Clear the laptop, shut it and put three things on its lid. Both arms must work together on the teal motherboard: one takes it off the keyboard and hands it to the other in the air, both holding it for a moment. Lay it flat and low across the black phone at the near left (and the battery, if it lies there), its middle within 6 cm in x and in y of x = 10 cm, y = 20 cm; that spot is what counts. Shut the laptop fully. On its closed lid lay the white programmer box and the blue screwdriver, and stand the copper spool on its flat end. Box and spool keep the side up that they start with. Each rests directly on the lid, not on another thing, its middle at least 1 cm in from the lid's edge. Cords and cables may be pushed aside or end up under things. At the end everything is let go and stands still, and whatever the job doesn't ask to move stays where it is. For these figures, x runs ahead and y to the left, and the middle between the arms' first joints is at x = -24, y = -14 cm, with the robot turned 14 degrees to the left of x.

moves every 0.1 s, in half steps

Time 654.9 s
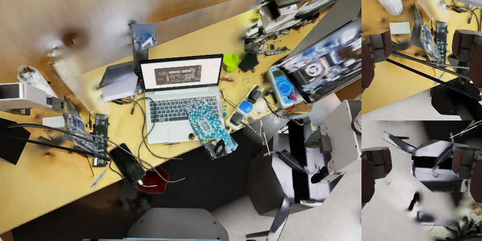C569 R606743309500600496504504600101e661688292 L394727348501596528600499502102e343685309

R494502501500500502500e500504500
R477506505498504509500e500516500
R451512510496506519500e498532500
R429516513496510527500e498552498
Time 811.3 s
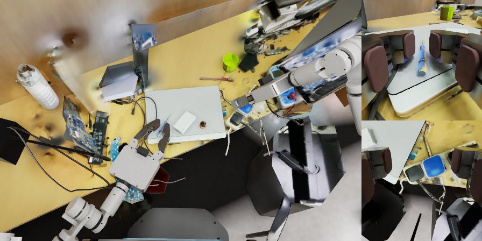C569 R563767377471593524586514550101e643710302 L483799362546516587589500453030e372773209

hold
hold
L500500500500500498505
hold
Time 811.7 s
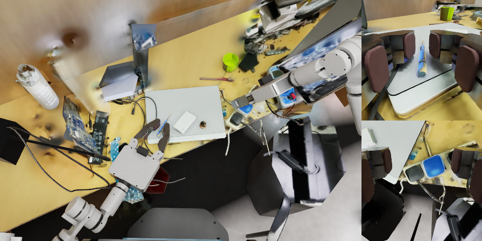C569 R563767377471593524586514550101e643710302 L483799363546516587589500453028e372773209

hold
hold
hold
hold
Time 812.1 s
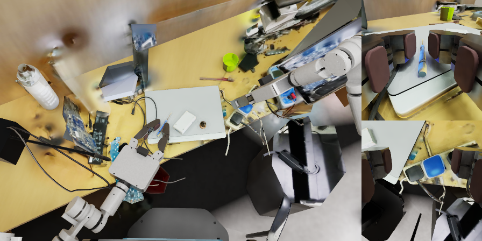C569 R563767377471593524586514550101e643710302 L483799363546516587589500453026e372773209

hold
hold
hold
hold
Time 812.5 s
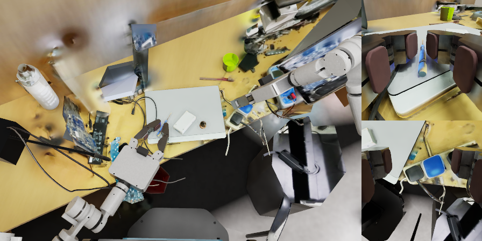C569 R563767377471593524586514550101e643710302 L483799363546516587589500453026e372773209

hold
hold
hold
hold
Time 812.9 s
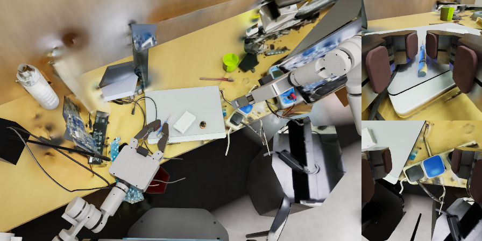C569 R563767377471593524586514550101e643710302 L483799363546516587589500453027e372773209

hold
hold
hold
hold
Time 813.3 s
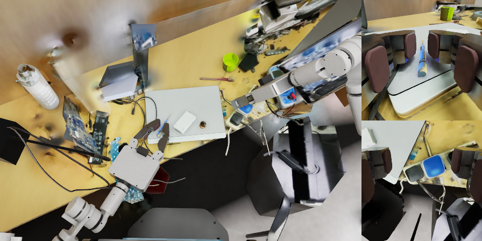C569 R563767377471593524586514550101e643710302 L483799363546516587589500453030e372773209

hold
hold
hold
hold
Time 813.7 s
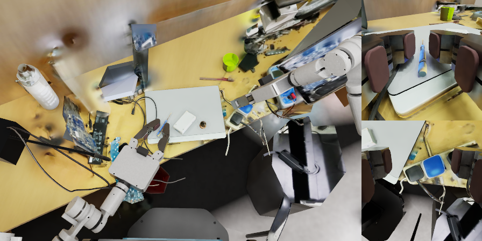C569 R563767377471593524586514550101e643710302 L483799363546516587589500453031e372773209

hold
hold
hold
hold
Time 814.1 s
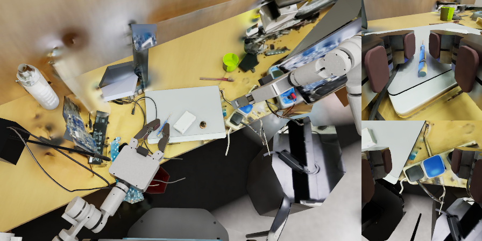C569 R563767377471593524586514550101e643710302 L483799363546516587589500453030e372773209

hold
hold
L500500500500500500505
hold
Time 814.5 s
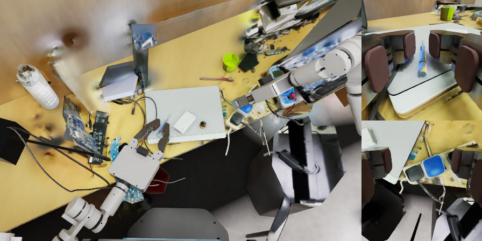C569 R563767377471593524586514550101e643710302 L483799363546516587589500453028e372773209

hold
hold
hold
hold
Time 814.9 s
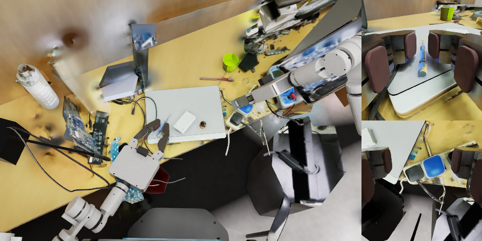C569 R563767377471593524586514550101e643710302 L483799363546516587589500453026e372773209

hold
hold
hold
hold
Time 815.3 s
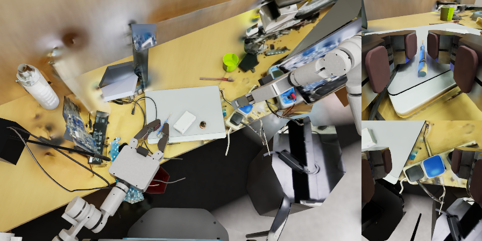C569 R563767377471593524586514550101e643710302 L483799363546516587589500453025e372773209

hold
L500500500500500500506
hold
hold
